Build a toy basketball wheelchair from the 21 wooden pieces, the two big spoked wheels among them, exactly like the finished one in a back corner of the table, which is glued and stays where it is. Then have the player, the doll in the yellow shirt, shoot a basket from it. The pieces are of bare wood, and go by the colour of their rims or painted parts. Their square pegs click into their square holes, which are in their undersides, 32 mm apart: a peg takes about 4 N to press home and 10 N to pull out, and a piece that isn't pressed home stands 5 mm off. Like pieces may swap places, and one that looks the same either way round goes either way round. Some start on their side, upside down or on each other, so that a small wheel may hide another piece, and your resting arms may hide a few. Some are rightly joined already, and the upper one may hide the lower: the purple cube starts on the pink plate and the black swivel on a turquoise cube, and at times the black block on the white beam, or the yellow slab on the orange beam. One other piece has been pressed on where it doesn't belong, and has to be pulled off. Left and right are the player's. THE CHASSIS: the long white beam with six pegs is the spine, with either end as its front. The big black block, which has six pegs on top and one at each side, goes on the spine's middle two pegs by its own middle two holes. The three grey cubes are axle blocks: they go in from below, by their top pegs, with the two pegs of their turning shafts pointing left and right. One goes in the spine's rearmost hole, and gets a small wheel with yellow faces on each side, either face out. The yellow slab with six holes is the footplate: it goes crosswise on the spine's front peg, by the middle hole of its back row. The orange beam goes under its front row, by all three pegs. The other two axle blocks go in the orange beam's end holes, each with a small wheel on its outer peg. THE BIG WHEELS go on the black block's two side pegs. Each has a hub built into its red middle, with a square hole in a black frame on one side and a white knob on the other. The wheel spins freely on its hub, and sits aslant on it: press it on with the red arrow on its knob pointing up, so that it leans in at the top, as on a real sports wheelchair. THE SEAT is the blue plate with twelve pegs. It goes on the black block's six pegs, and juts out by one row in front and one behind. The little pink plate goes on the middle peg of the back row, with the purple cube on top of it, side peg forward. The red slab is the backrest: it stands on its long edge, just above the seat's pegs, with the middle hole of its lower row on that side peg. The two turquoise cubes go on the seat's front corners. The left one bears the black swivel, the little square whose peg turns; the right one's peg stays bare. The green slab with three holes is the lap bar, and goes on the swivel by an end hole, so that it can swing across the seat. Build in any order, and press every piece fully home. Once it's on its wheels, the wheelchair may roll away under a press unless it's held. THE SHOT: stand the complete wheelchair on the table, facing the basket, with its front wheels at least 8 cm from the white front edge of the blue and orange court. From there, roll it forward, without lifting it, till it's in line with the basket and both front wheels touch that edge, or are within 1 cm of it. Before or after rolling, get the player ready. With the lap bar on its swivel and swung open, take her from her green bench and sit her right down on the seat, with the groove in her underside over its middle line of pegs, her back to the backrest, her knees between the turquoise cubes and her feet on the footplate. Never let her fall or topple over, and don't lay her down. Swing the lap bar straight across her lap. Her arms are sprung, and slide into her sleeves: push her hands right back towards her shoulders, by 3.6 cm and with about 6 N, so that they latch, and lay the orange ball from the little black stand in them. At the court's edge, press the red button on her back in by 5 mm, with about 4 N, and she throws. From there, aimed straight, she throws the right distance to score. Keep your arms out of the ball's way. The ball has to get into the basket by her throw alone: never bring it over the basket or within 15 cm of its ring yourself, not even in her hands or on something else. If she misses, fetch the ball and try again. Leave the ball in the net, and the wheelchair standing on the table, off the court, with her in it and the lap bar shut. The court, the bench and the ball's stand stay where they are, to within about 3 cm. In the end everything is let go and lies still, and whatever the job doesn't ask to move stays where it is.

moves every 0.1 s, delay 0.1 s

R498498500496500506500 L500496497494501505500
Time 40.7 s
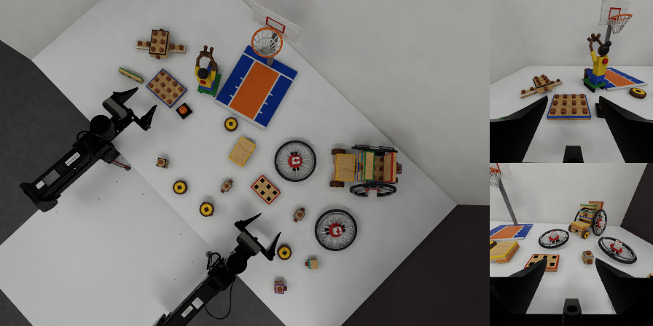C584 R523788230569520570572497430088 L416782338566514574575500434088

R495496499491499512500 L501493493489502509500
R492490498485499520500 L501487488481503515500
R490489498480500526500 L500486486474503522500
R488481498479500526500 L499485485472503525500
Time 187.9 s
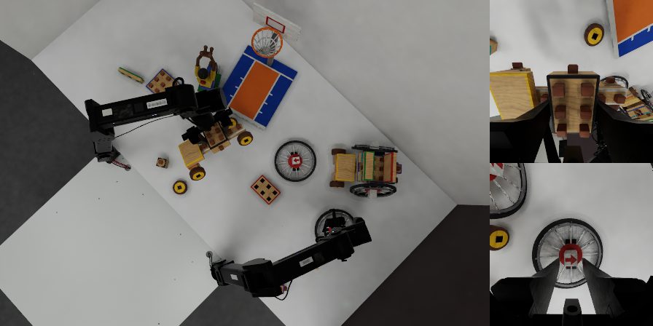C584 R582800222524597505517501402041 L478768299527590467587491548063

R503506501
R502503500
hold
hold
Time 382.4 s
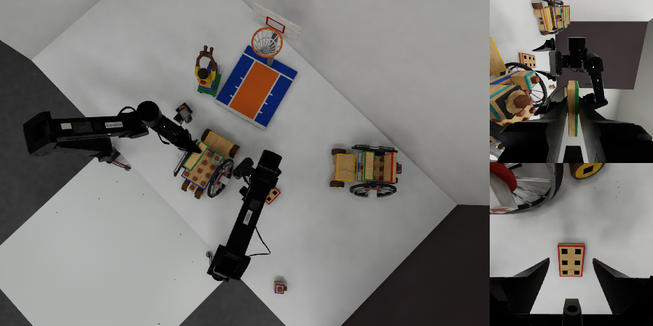C584 R515797264500600499569501572079 L468754284582503442504400500015

L501492501
L501492501
L501492501
L500494501
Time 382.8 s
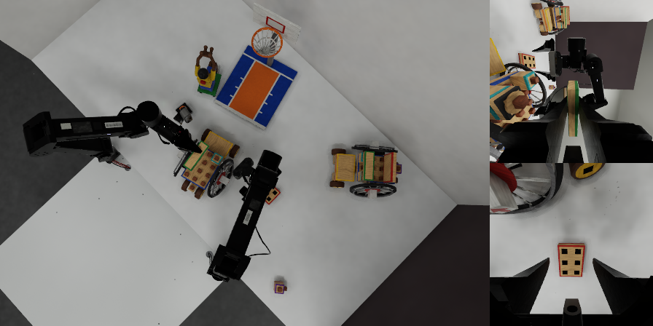C584 R515797264500600499569501572079 L468753285582503443503400500015

L500496501
L500497500
L500499500
hold
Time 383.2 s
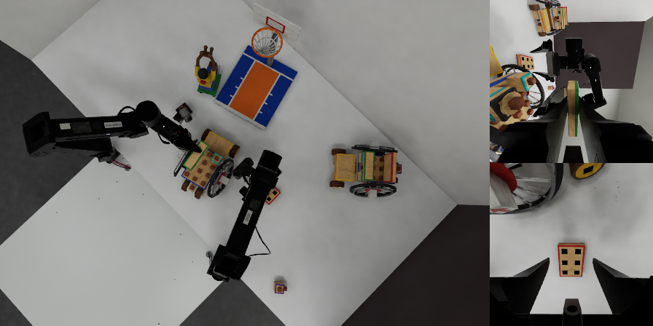C584 R515797264500600499569501572079 L468752285582502443502400500015

hold
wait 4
L501502503499499500490
L502505506
L502510512
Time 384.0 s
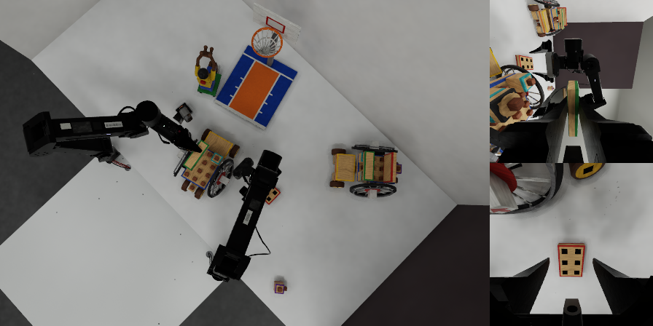C584 R515797264500600499569501572079 L468752285582501443501400500015

L502513516500499501490
L502515517
L503516518500499500490
L503516518
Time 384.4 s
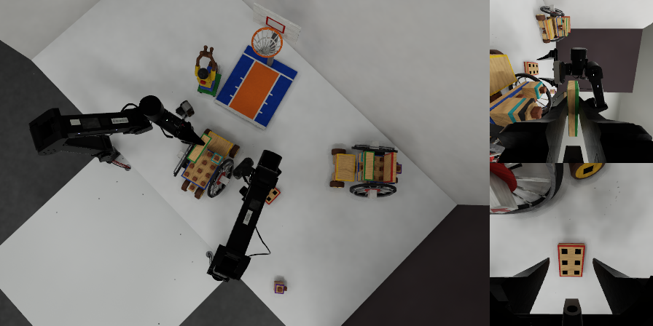C584 R515797264500600499569501572079 L470757292584502446503400501015

L502514517500499499490
L502512514
L501511512
L501509510
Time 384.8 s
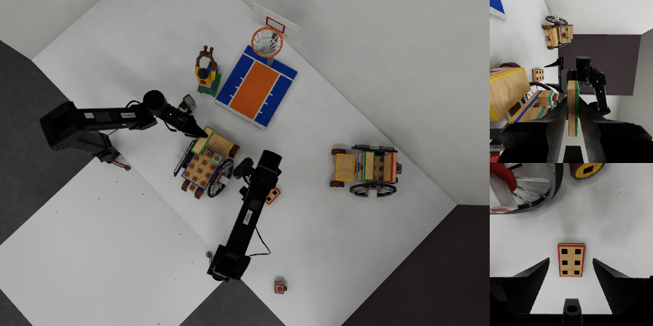C584 R515797264500600499569501572079 L471763299585501448502400501015

L501506508500500500490
L500503505
L499502503
L499502501
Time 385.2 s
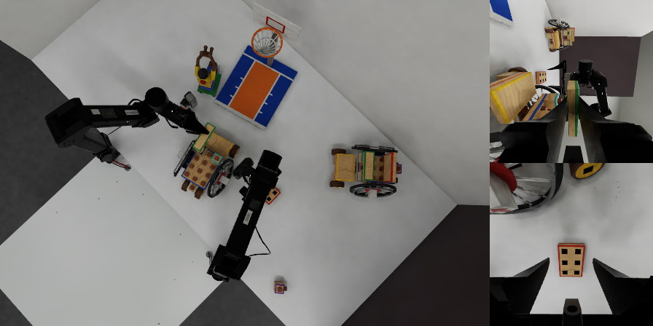C584 R515797264500600499569501572079 L472765302586501448502400501015

L499503500
L499503500
L499502499
L499502499
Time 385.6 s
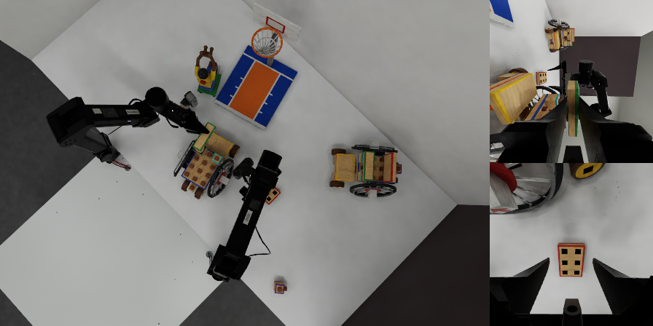C584 R515797264500600499569501572079 L472765302586501448502400501015

L499502499
L499502499
L499502499
L499502499
L499502500
L499502500
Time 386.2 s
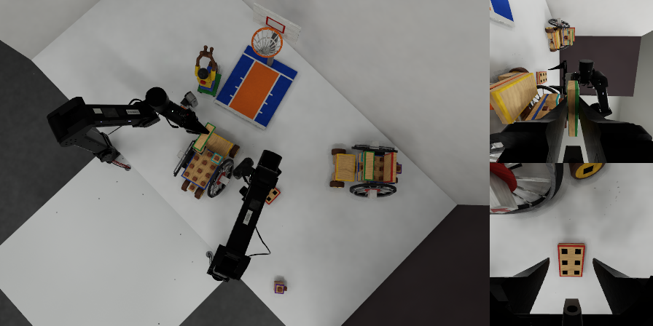C584 R515797264500600499569501572079 L472766302585501448502400501015

L500502500
L500502500
L500502500
L500503500
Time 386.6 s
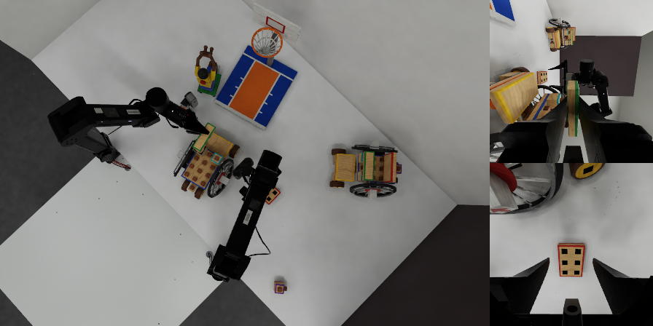C584 R515797264500600499569501572079 L472767302585501448502400501015

L500503500
L500503500
L500504500
L500504500
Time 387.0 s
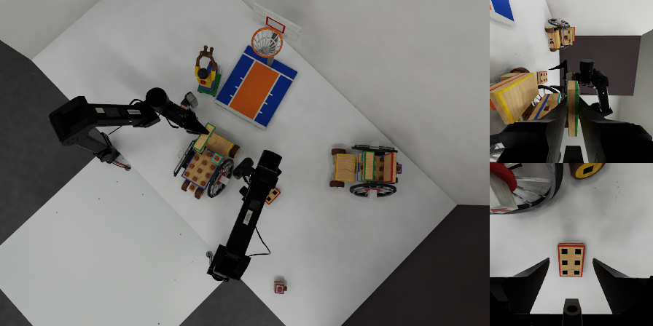C584 R515797264500600499569501572079 L472767302585501448501400501015

L500504500
L500504500
L500504500
L500504500
L500504500
L500504500
L499504500
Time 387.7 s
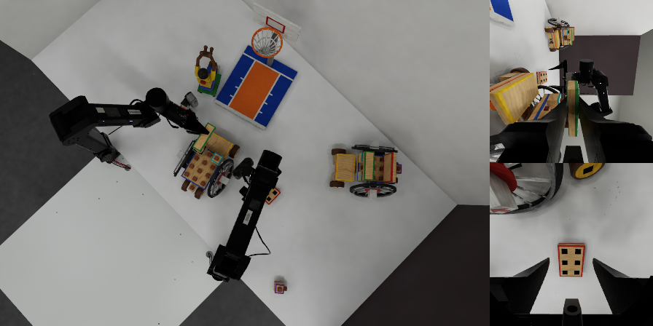C584 R515797264500600499569501572079 L472767302585500448501400501015

L499499500
L499495499
L499496499
L500496500
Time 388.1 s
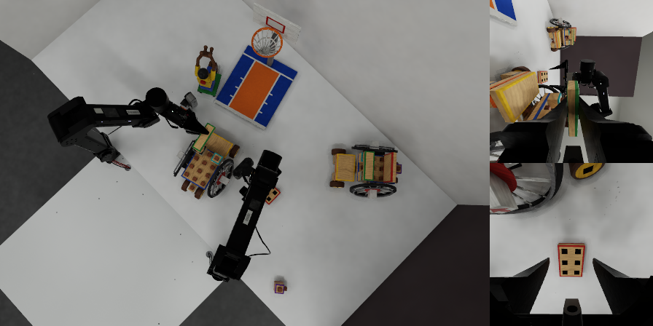C584 R515797264500600499569501572079 L472767302585502448504400502015

L501497500
L500499500
L500499499
L499499498
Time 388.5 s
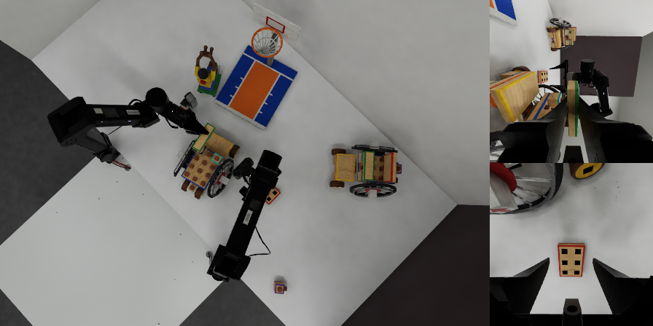C584 R515797264500600499569501572079 L472767302585502448503400501015

L499499499
L499499501
L500499502
L501499502
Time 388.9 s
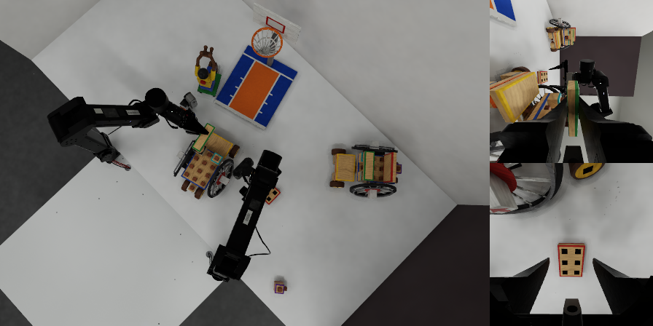C584 R515797264500600499569501572079 L471767302585501448502400501015

L502499501
L503499500
L502499499
L501499498
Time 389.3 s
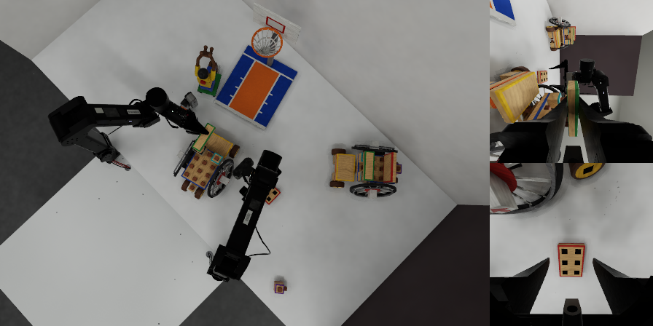C584 R515797264500600499569501572079 L472767302585501447502400501015

L500502499
L499504500
L500504501
L500504501
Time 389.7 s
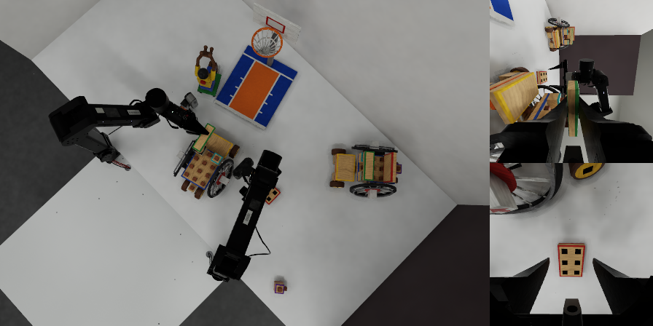C584 R515797264500600499569501572079 L472767301585500448501400501015

L500503500
L500503500
L500504500
L500504500
L499503500
L499503500
L500504500
L501499501
L502494501501500501490
L502495501
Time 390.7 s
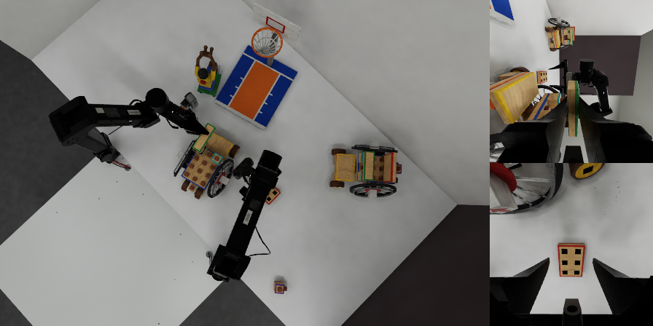C584 R515797264500600499569501572079 L472767301585501447502400501015

L501495500
L501494500
L501494501
L501495500
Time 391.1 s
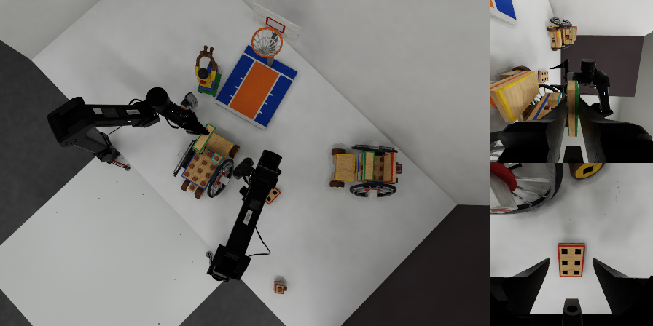C584 R515797264500600499569501572079 L472767301585503447504400501015

L501494500
L501495500
L501495501
L501497501
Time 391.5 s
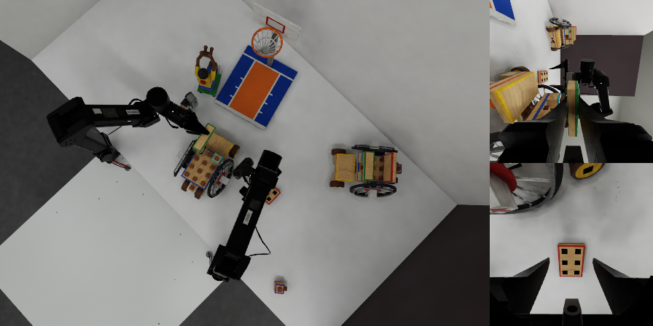C584 R515797264500600499569501572079 L472766301585502447503400500015

L500498500
hold
hold
hold
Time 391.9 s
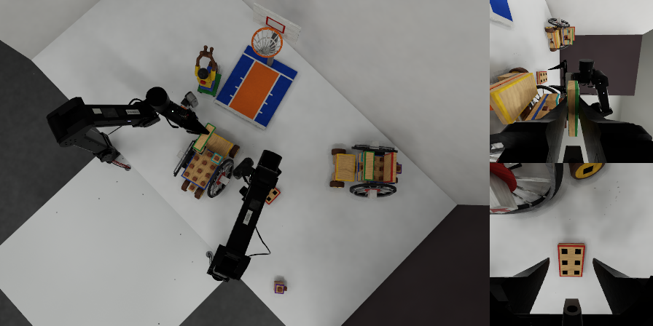C584 R515797264500600499569501572079 L472766302585502447502400500015

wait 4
L500500499
L500500498
L500500497499501500490
L499500497
L499501498
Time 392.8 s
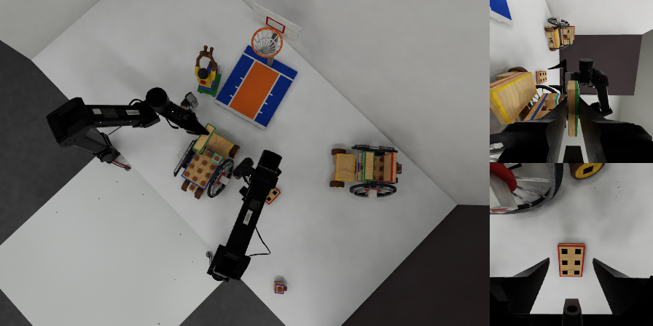C584 R515797264500600499569501572079 L472765301585501447502400500015

L500503499
L500503499
L500503499
L500502499
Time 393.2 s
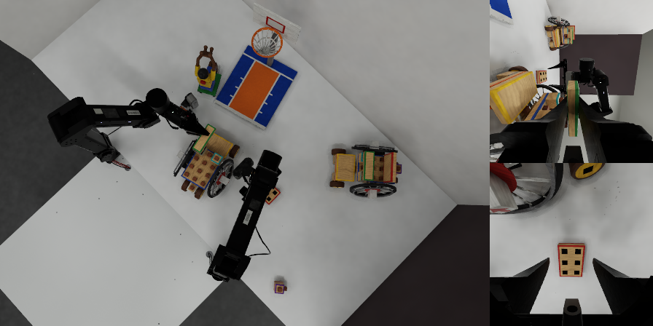C584 R515797264500600499569501572079 L472766301585501447502400500015

L500503499
L500503500
L500503500
L500503500
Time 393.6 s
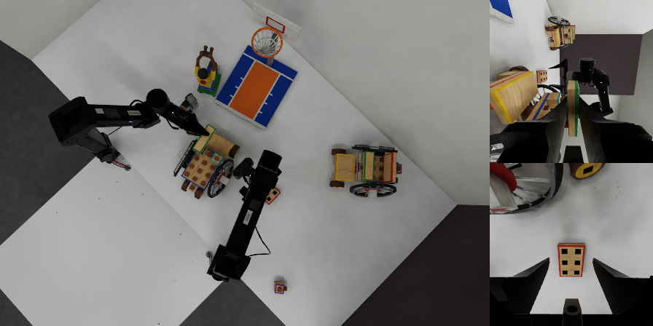C584 R515797264500600499569501572079 L472767300585501447502400500015

L500504500
L500503500
hold
hold
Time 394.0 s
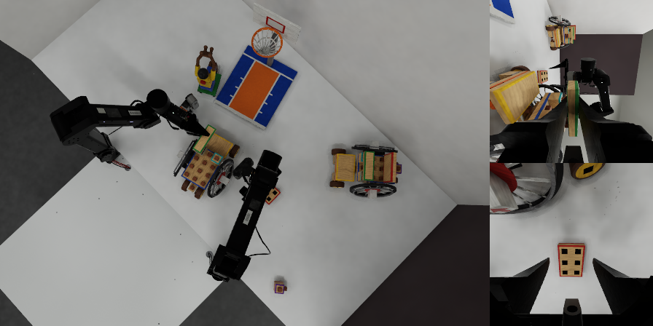C584 R515797264500600499569501572079 L472768300585501447502400501015

hold
L499502500
L499503500
L500502500
hold
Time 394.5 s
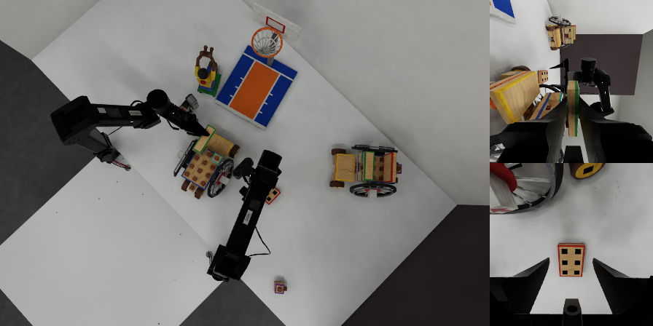C584 R515797264500600499569501572079 L472768300585501447502400500015

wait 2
L499505499499501502490
L499509499499501503490
L499512499499501504490
L498514499498501504490
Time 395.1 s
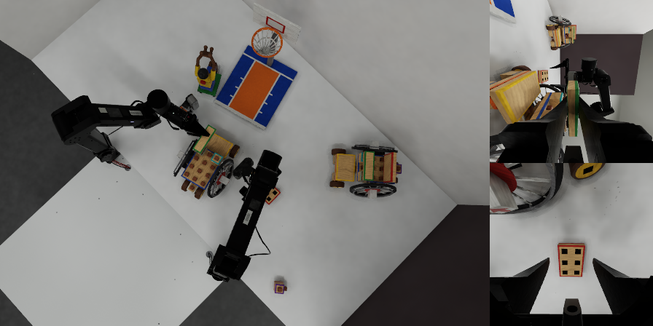C584 R515797264500600499569501572079 L472769300584501446502400501015

L498516499498501505490
L497516499498501505490
L497520498497500507490
L496522498497500508490
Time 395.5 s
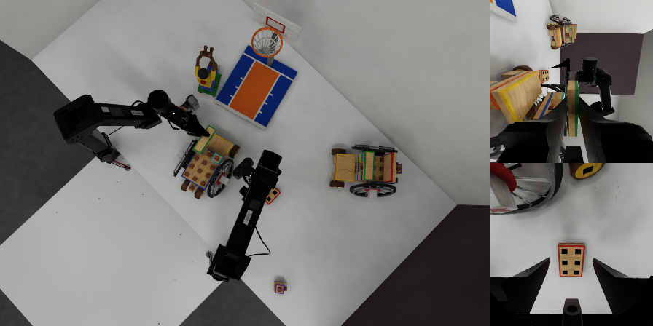C584 R515797264500600499569501572079 L472770300584501446502400502015

L496521498498501508490
L496521498498501508490
L496521498498501508490
L496521498498501508490
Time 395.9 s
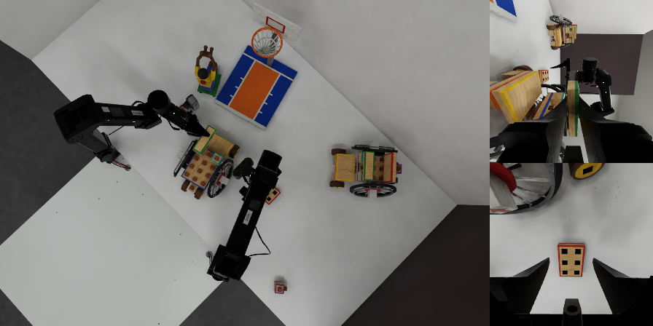C584 R515797264500600499569501572079 L472770300584501446502400501015

L497514499499501505490
L498508499500501503490
L499502499501501501490
L500496500502500500490
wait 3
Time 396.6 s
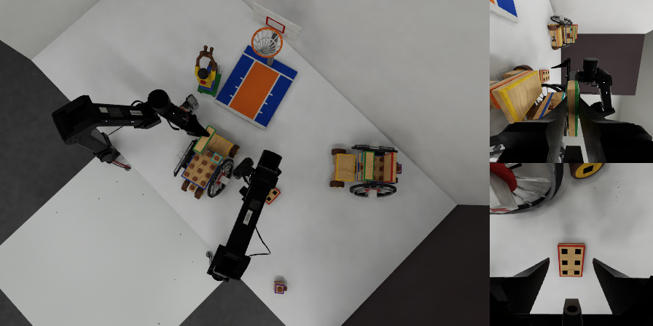C584 R515797264500600499569501572079 L472770300584502446503400501015

hold
L500498500
L500497500
L500497500
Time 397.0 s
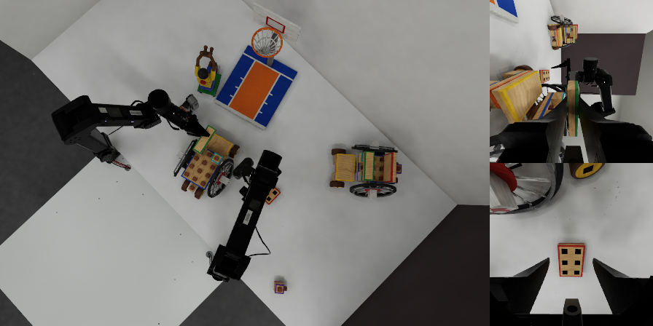C584 R515797264500600499569501572079 L472770300584503446503400500015

L500497500
L500497500
L500497500
L500497500
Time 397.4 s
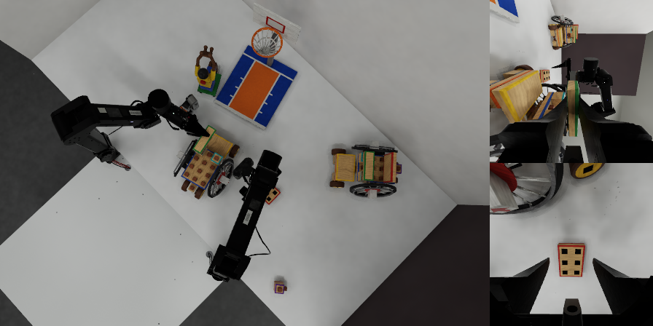C584 R515797264500600499569501572079 L472769300584503446503400500015

L500497500
L500497500
L500498500
L500498500
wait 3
R500515500501501500500
R501530500
R502529501
R502521503
R501513503
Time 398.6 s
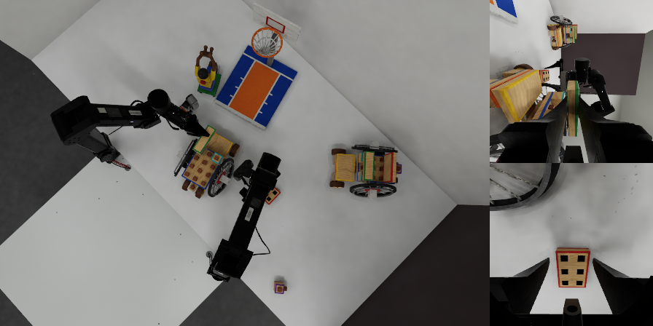C584 R515807263500600499570500572079 L472769300584502446503400500015

R501510502
R500506502
R500503501
hold
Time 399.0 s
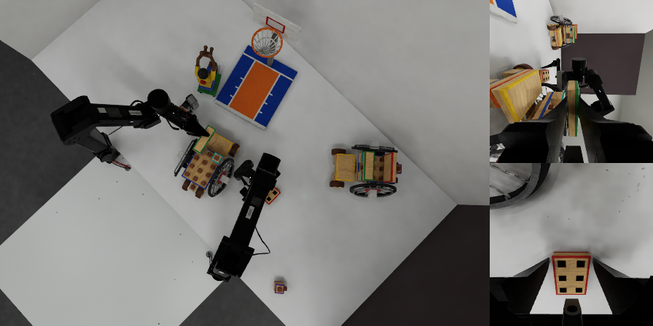C584 R515810264501600500570500572079 L472769300584502446503400500015

hold
hold
R500501500500500501460 L501500500500500500514
R500500500500500501460 L501500500500500500513
R499500500500500501460 L500501500500500500510
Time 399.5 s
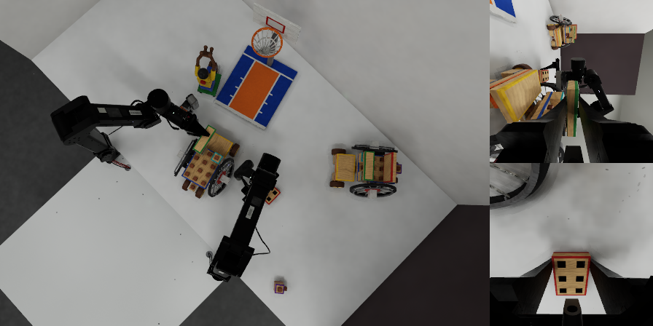C584 R515810264500600500570500571063 L472768301584501446502400500026

R499500500500500501460 L499504500
R500500501500500501460 L499504500
R500500501500500500460 L500504500
L500503500
